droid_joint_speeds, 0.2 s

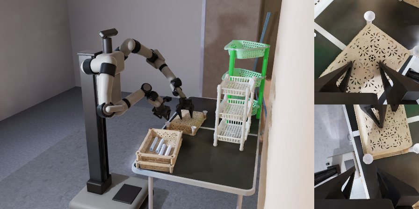R joints -11 30 -52 -135 -29 75 -55, 349 43 96, 13 46 -88, 97 -25 1, 52. L joints -43 59 -66 -96 43 20 -20, 458 185 64, 35 -47 -81, -80 -60 -1, 71. Camera 918 -1653 842, -32 88 -34, 94 34 0

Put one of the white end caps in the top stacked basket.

[0.05, -0.10, -0.02, 0.18, -0.03, -0.11, 0.09, 0.41, 0.00, 0.00, 0.00, 0.00, 0.00, 0.00, 0.00, 0.21]
